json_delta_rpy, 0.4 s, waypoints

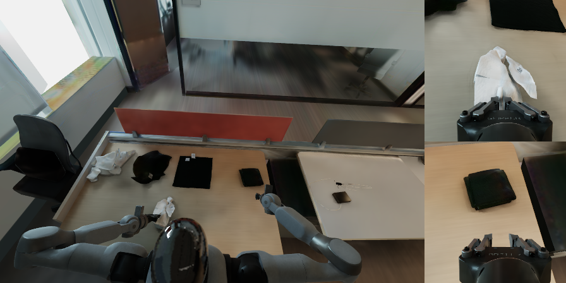R 468 -407 175, 52 -7 -85, -14 -99 0, 32. L 330 277 82, 48 -27 -84, -13 -96 23, 9. Camera -79 -62 1328, 66 0 -75, 4 -100 3

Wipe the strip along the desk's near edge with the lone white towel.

{"right": {"position": {"x": 0.1, "y": 0.1, "z": -0.1}, "rotation": {"roll": 0.0, "pitch": -0.1, "yaw": 0.0}, "grip": 0.32}, "left": {"position": {"x": -0.9, "y": 134.4, "z": -2.6}, "rotation": {"roll": 8.2, "pitch": -0.5, "yaw": 3.7}, "grip": 0.00}}
